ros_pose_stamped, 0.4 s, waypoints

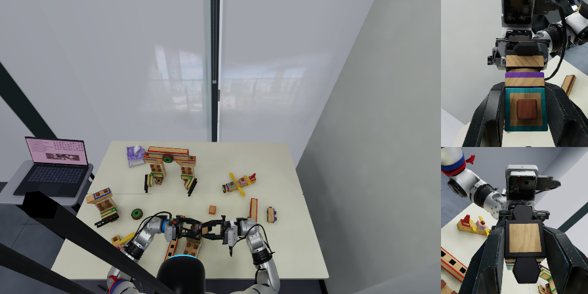R 236 -38 249, -6 99 9, 74 -2 67, 31. L 251 -15 233, -11 -99 7, -76 4 -65, 31. Camera -62 -68 1000, 68 -4 -73, -3 -100 2
right_pose: {position: {x: 0.2364, y: -0.0380, z: 0.2487}, orientation: {x: -0.255, y: -0.624, z: -0.666, w: 0.319}}
right_gripper: {position: 0.0314}
left_pose: {position: {x: 0.2510, y: -0.0152, z: 0.2333}, orientation: {x: 0.250, y: -0.634, z: 0.646, w: 0.344}}
left_gripper: {position: 0.0313}

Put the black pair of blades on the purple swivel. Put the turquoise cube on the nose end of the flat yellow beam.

right_pose: {position: {x: 0.2363, y: -0.0380, z: 0.2478}, orientation: {x: -0.253, y: -0.624, z: -0.667, w: 0.319}}
right_gripper: {position: 0.0418}
left_pose: {position: {x: 0.2500, y: -0.0155, z: 0.2337}, orientation: {x: 0.252, y: -0.637, z: 0.644, w: 0.342}}
left_gripper: {position: 0.0000}
